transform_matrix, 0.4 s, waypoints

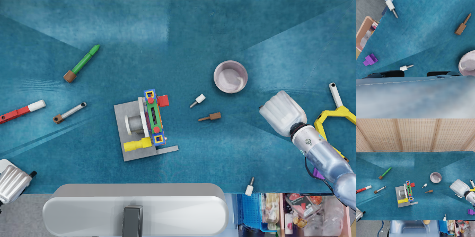R 386 -293 230, -13 -6 -99, 73 67 -13, 35, tips -17 92 118, -34 117 143, -35 76 91, -47 74 74, -61 70 60. L 207 452 10, -9 -14 -99, 83 -55 0, 34, tips 9 93 120, 30 118 147, 31 83 91, 43 84 73, 56 79 58. Camera 235 -33 1152, 16 0 -99, 1 -100 0
right matrix: -0.669 0.732 -0.126 0.386 0.742 0.668 -0.061 -0.293 0.039 -0.135 -0.990 0.230; gripper: 0.035; thumb: -0.017 0.092 0.118; index: -0.034 0.117 0.143; middle: -0.035 0.076 0.091; ring: -0.047 0.074 0.074; little: -0.061 0.070 0.060
left matrix: 0.547 0.833 -0.085 0.207 0.821 -0.554 -0.136 0.452 -0.160 0.004 -0.987 0.010; gripper: 0.034; thumb: 0.009 0.093 0.120; index: 0.030 0.118 0.147; middle: 0.031 0.083 0.091; ring: 0.043 0.084 0.073; little: 0.056 0.079 0.058

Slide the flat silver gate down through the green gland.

right matrix: -0.670 0.731 -0.127 0.386 0.741 0.668 -0.062 -0.293 0.039 -0.135 -0.990 0.229; gripper: 0.040; thumb: -0.016 0.093 0.117
left matrix: 0.547 0.833 -0.086 0.207 0.821 -0.554 -0.136 0.452 -0.161 0.004 -0.987 0.014; gripper: 0.000; thumb: 0.007 0.096 0.113; index: 0.029 0.108 0.143
